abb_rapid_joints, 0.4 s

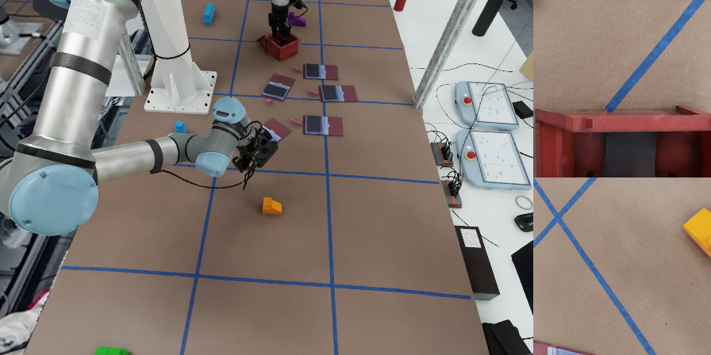R joints 38 -108 115 -39 109 109, 351 -439 112, 22 27 -94, -60 -72 -34, 87. L joints -36 -100 -108 -102 -115 -103, 393 339 57, 0 0 -100, 61 -79 0, 65. Camera 407 -1153 1001, -2 59 -81, 100 6 1
T_ROB_R: MoveAbsJ [37.6,-107.7,115.5,-39.0,109.3,108.9], vmax, fine, tool0;
T_ROB_R: g_MoveTo 87.0;
T_ROB_L: MoveAbsJ [-36.4,-100.2,-108.3,-101.8,-114.7,-102.6], vmax, fine, tool0;
T_ROB_L: g_MoveTo 64.7;

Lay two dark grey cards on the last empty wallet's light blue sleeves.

T_ROB_R: g_MoveTo 87.6;
T_ROB_L: MoveAbsJ [-35.6,-100.5,-105.8,-104.2,-114.2,-103.3], vmax, fine, tool0;
T_ROB_L: g_MoveTo 64.6;
